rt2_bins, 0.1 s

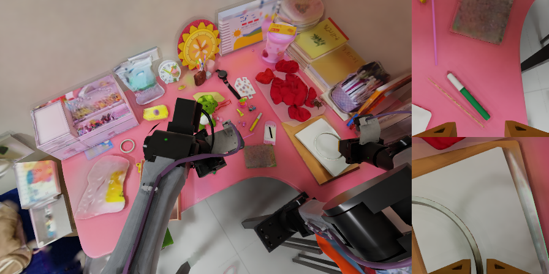R 98 -486 100, 59 -23 -78, -37 -93 -1, 4. L 252 -116 163, -10 -56 -82, -98 18 0, 23. Camera 115 10 702, 34 -21 -92, -52 -85 0

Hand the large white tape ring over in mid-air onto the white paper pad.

0 126 126 128 128 128 125 255 128 128 128 128 128 128 191
